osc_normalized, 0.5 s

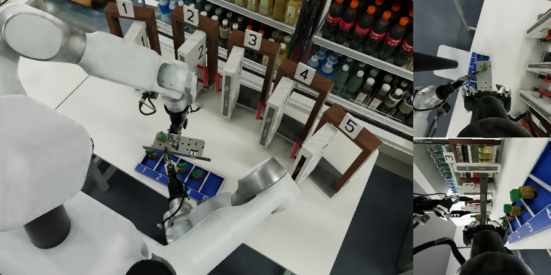R 403 55 136, 71 71 -2, -1 -1 -100, 20. L 447 22 182, 0 -1 -100, 97 24 -1, 83. Camera -13 -343 1179, 44 25 -86, 50 -87 0

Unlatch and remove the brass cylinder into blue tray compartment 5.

[0.001, 0.000, 0.002, 0.000, 0.000, 0.000, 1.00, -0.024, 0.123, 0.135, -0.276, 0.035, -0.496, 0.06]
